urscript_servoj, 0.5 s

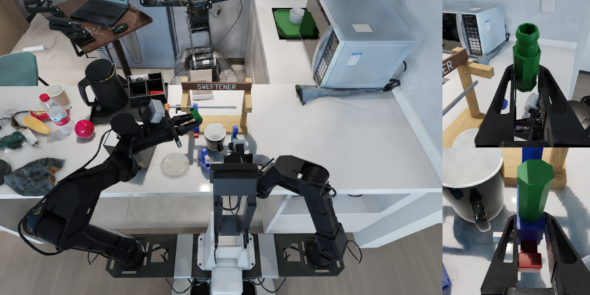R joints 55 122 -45 -49 -48 20, 351 -37 97, 94 7 -34, 8 -100 1, 21. L joints -24 81 -44 -48 -45 -4, 272 92 372, 38 -92 11, -92 -38 -2, 18. Camera -172 32 904, 55 -2 -84, -1 -100 1
servoj([0.9532, 2.1226, -0.7783, -0.8587, -0.8372, 0.3499]) # right
rq_move(203) # right
servoj([-0.4144, 1.4171, -0.7633, -0.8437, -0.7785, -0.0784]) # left
rq_move(210) # left

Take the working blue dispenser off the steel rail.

servoj([0.7302, 2.1694, -0.6709, -1.1229, -0.5944, 0.1859]) # right
rq_move(255) # right
rq_move(255) # left
